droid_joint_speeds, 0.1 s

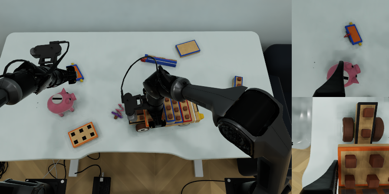R joints 45 120 -75 2 48 -56, 269 -26 103, 1 0 -100, 99 16 1, 95. L joints -8 92 -46 32 21 -45, 365 290 192, 52 10 -85, 15 -99 -2, 78. Camera -3 6 854, 40 -1 -92, 0 -100 1

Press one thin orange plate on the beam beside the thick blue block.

[-0.01, 0.05, 0.05, 0.00, -0.10, -0.01, 0.46, 0.00, 0.00, 0.00, 0.00, 0.00, 0.00, 0.22]
